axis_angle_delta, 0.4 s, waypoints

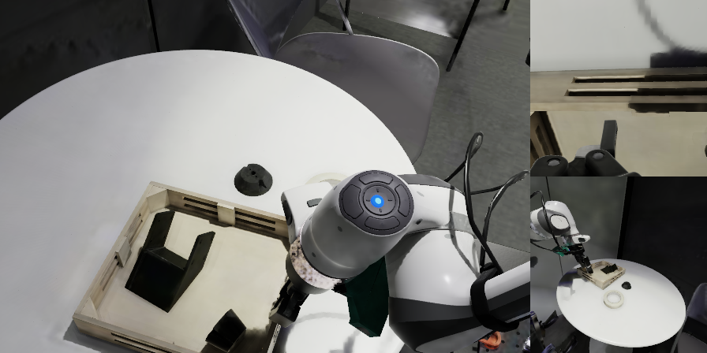R 479 26 96, 28 -16 -95, 16 98 -12, 69. Camera 385 450 884, 19 -61 -77, -95 -30 0

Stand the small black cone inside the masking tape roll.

position: 4.2 5.3 -0.3; rotation: 0.89 -0.13 -0.43 16.3; gripper: 6.8
